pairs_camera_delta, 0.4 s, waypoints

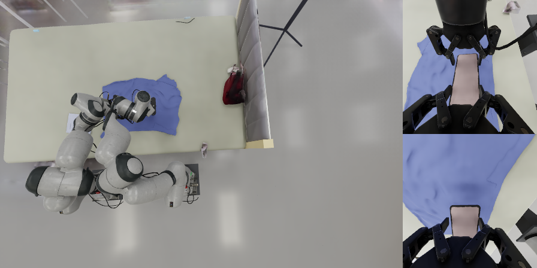R -457 -172 1213, -40 10 91, 5 99 -8, 83. L -535 -169 1193, 43 6 90, 6 99 -9, 77. Camera 1315, -1 -10 -100

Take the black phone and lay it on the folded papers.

R: position x=+1 y=+0 z=+0 rotation rx=+0.0 ry=+0.4 rz=-0.3 grip=+7 | L: position x=+0 y=-1 z=+0 rotation rx=+0.2 ry=-0.4 rz=-0.2 grip=-40
